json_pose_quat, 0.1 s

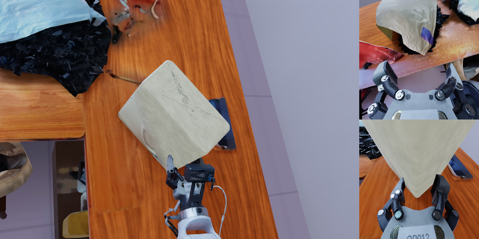R 337 -591 82, 97 -10 -22, -10 -100 0, 70. L 454 352 222, 79 -20 -58, -27 -96 -4, 126. Camera 152 -203 869, 32 -43 -84, -16 -90 40
{"right": {"position": [0.337, -0.591, 0.082], "rotation": [0.032, 0.781, -0.037, 0.623], "gripper": 0.070}, "left": {"position": [0.454, 0.352, 0.222], "rotation": [0.044, 0.878, -0.132, 0.457], "gripper": 0.126}}

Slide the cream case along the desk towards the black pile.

{"right": {"position": [0.361, -0.584, 0.085], "rotation": [0.017, 0.776, -0.025, 0.630], "gripper": 0.069}}
